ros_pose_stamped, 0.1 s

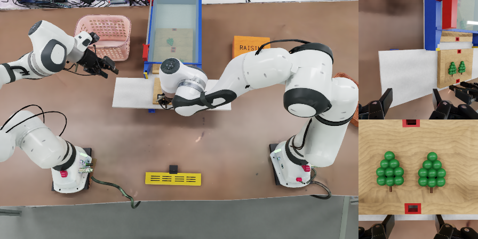R 221 27 141, 2 1 -100, -6 -100 -1, 66. L 329 300 268, -3 -53 -85, -5 -85 53, 66. Camera -304 -4 1267, 38 1 -93, -2 -100 -1
right_pose: {position: {x: 0.2214, y: 0.0273, z: 0.1411}, orientation: {x: -0.999, y: 0.032, z: -0.008, w: 0.004}}
right_gripper: {position: 0.0659}
left_pose: {position: {x: 0.3285, y: 0.3002, z: 0.2678}, orientation: {x: 0.961, y: -0.027, z: -0.006, w: 0.276}}
left_gripper: {position: 0.0656}

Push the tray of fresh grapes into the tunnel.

right_pose: {position: {x: 0.2600, y: 0.0328, z: 0.1392}, orientation: {x: -1.000, y: 0.022, z: 0.002, w: 0.000}}
right_gripper: {position: 0.0656}
left_pose: {position: {x: 0.3285, y: 0.3001, z: 0.2679}, orientation: {x: 0.961, y: -0.027, z: -0.006, w: 0.276}}
left_gripper: {position: 0.0654}
